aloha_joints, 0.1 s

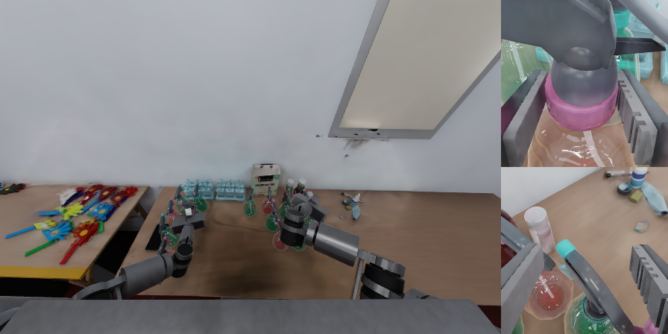R joints 134 -105 20 46 -17 -95 -74, 541 -322 254, 58 -59 -57, -71 -70 1, 41. L joints -98 -96 139 -46 83 56 -118, 579 320 147, 90 24 -37, 26 -97 0, 31. Torso joints 85. Base. Camera 77 0 895, 75 0 -66, 0 -100 0
[-1.711, -1.676, 2.429, -0.798, 1.441, 0.978, -2.056, 0.40, 2.336, -1.829, 0.349, 0.807, -0.290, -1.653, -1.291, 0.52, 0.085, 0.000, 0.000, 0.000]

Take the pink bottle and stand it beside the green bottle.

[-1.717, -1.675, 2.433, -0.778, 1.442, 0.977, -2.077, 0.00, 2.336, -1.829, 0.349, 0.807, -0.290, -1.653, -1.291, 0.51, 0.085, 0.000, 0.000, 0.000]
